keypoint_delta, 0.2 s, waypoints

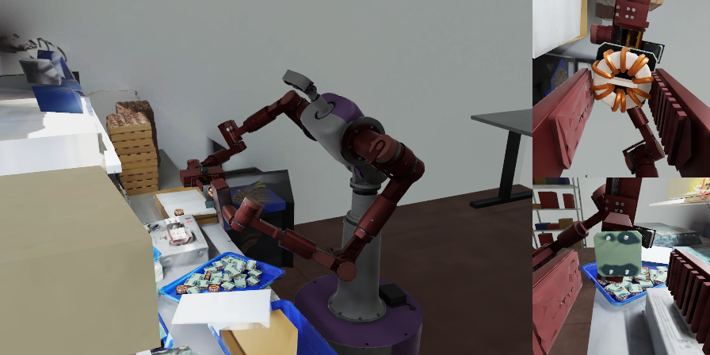R -210 675 1753, 33 0 -95, -95 0 -33, 48. L -183 678 1697, -34 0 94, -16 -99 -6, 32. Base. Head 0 55. Camera 873, 0 34 94, 100 0 0

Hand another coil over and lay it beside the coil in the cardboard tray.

R501501500505501501496501498 L500498500501511501499497499 B500500501 E500500
